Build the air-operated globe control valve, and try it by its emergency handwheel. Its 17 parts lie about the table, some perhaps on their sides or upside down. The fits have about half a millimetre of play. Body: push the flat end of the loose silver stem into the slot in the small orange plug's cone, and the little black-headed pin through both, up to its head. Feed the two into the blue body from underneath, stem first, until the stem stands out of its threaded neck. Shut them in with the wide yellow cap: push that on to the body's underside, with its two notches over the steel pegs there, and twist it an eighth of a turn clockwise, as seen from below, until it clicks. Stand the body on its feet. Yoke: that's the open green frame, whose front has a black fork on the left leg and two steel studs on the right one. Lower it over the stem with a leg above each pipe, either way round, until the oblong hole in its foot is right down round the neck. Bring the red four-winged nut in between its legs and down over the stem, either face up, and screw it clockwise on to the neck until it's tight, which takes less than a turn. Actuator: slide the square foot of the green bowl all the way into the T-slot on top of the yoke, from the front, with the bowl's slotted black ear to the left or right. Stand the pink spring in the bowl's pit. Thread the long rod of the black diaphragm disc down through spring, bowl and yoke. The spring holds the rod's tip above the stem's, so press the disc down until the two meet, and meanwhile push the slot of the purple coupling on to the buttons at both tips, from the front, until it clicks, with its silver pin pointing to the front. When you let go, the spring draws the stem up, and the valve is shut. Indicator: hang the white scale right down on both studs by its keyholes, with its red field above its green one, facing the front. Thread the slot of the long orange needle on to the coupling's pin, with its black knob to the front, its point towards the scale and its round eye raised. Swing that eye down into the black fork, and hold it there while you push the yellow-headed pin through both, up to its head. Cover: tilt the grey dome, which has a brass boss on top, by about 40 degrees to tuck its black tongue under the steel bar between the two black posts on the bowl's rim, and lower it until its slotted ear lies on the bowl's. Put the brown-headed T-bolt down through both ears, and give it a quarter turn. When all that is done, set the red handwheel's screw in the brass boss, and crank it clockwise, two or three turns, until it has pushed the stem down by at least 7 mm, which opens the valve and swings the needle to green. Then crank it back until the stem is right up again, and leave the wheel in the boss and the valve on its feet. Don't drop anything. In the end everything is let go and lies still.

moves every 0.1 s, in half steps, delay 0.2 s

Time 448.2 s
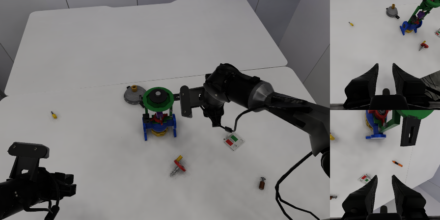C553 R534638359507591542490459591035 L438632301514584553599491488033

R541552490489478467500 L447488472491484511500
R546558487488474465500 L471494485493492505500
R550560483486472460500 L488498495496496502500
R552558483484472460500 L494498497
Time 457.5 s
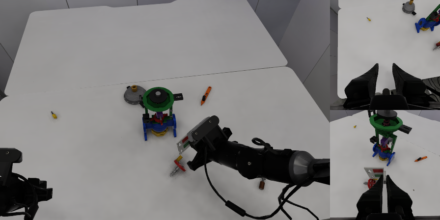C553 R519644333455566560576494564005 L426630296500587550600500500034

R477478568516544522495
R486482553512534515495
R493488544511530509495
R494494538512528505495
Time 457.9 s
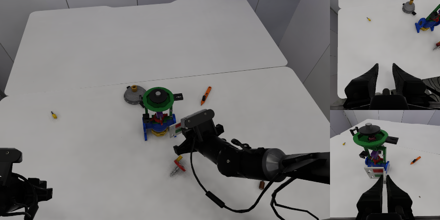C553 R515643343463557573589501545005 L426630296500587550600500500034

R496494536510528503495
R497494528508522503495
R500496522508520501495
R502498518506520501495
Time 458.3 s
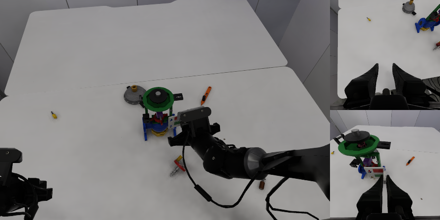C553 R514643349473553581595502531005 L426630296500587550600500500034

R502500516506522499495
R504502517504522498495
R505502515504520498495
R501498510504514498495
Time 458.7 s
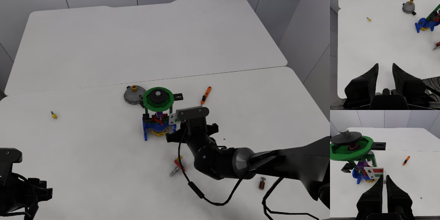C553 R515645352482551584598501520005 L426630296500587550600500500034

R499494506504508500495
R496492504
R496490504
R494492503
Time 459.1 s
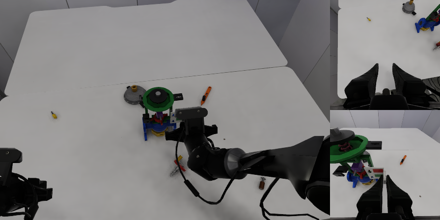C553 R516646353489550586599500513005 L426630296500587550600500500034

R494492501
R496494502
R498496500
hold
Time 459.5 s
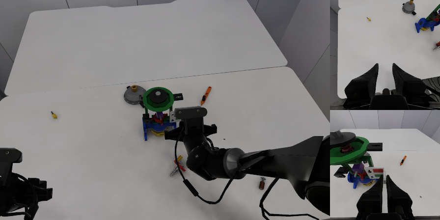C553 R516645353489549586599500513005 L426630296500587550600500500034

hold
hold
R498500504
R497502508498500500495
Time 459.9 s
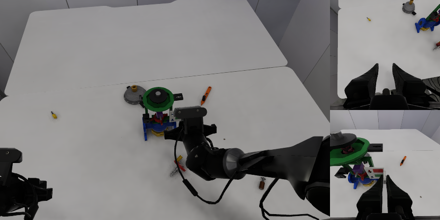C553 R515645354489549587599500512005 L426630296500587550600500500034

R497502512
R499504514
R501506510
R503506506
R502506504
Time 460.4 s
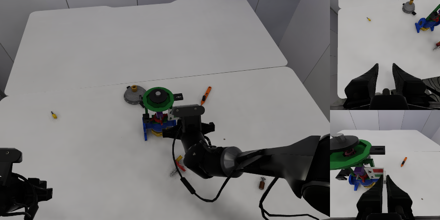C553 R514644355489548587599500512005 L426630296500587550600500500034

R500506502
R502506502
R502506502
R502506500
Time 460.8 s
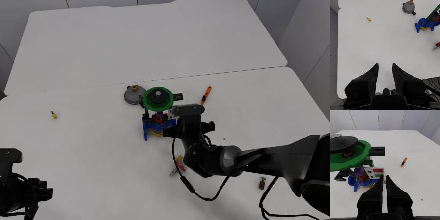C553 R515644355489548587599500512005 L426630296500587550600500500034

hold
hold
hold
hold
